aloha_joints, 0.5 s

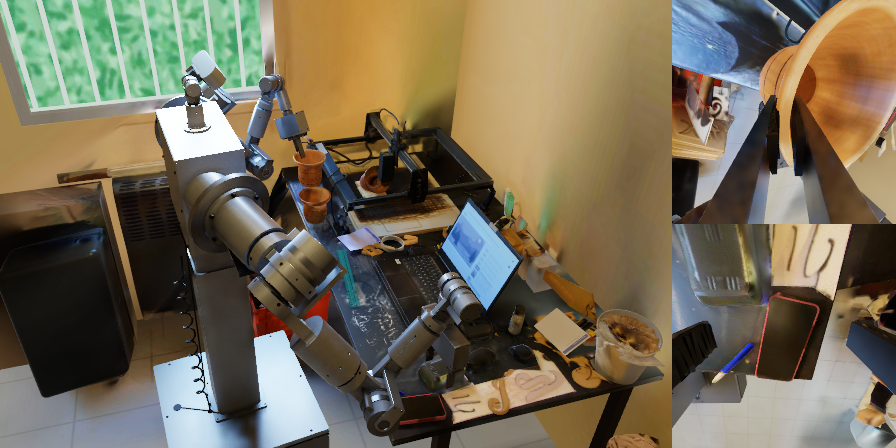R joints 120 -58 -72 -103 13 140 -6, 408 -544 132, 0 -2 -100, 1 -100 2, 96. L joints 52 56 -106 -114 -63 138 -57, 406 557 243, 14 -46 -88, 26 -84 48, 7. Camera -259 -1455 1356, 31 77 -56, 93 -37 0
[0.916, 0.981, -1.844, -1.984, -1.102, 2.412, -0.994, 0.07, 2.090, -1.004, -1.250, -1.796, 0.234, 2.440, -0.103, 1.00]

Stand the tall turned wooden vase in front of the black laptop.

[0.844, 1.127, -1.495, -1.980, -1.141, 2.294, -1.056, 0.00, 1.991, -0.925, -1.302, -1.872, 0.526, 2.363, -0.356, 0.83]
